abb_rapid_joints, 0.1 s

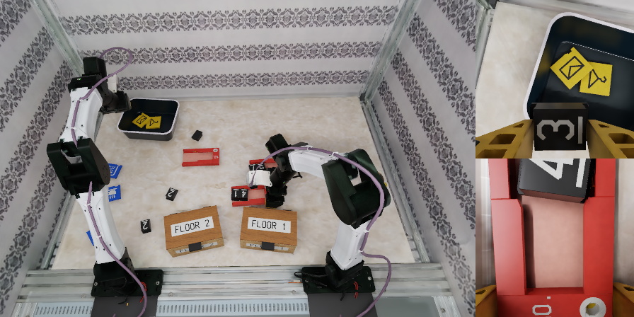R joints 25 104 60 -39 -19 -67, 279 -119 16, -2 34 -94, 100 6 0, 70. L joints 9 128 127 -56 1 -2, 550 391 171, 52 9 -85, 18 -98 1, 33. Camera -167 -41 893, 56 2 -83, -1 -100 -3
T_ROB_R: MoveAbsJ [24.8,103.9,59.9,-38.8,-19.1,-66.9], vmax, fine, tool0;
T_ROB_R: g_MoveTo 70.0;
T_ROB_L: MoveAbsJ [8.6,128.3,127.0,-56.5,0.9,-1.6], vmax, fine, tool0;
T_ROB_L: g_MoveTo 33.4;

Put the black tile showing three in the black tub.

T_ROB_R: g_MoveTo 61.1;
T_ROB_L: MoveAbsJ [6.3,132.2,130.1,-50.6,0.2,-2.1], vmax, fine, tool0;
T_ROB_L: g_MoveTo 26.8;
